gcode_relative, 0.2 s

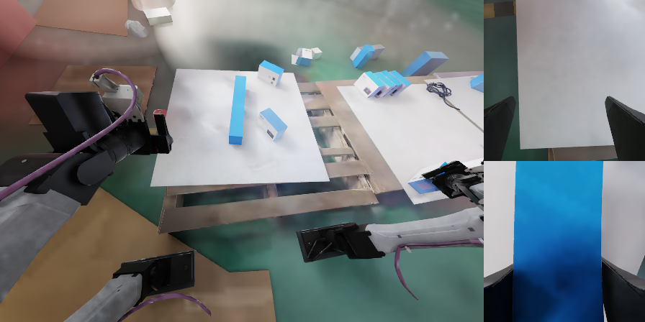R 150 -828 49, 35 -74 -58, -91 -42 0, 64. L 378 261 187, 79 -11 -60, -14 -99 0, 87. Camera 113 57 557, 39 -12 -91, -14 -99 7

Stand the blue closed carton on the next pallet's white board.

T1 G91 G1 X-0.9 Y-0.3 Z-0.1 A-0.1 B0.2 C0.0 S86.5
T2 G91 G1 X0.0 Y0.0 Z0.0 A0.0 B0.0 C0.0 S87.0
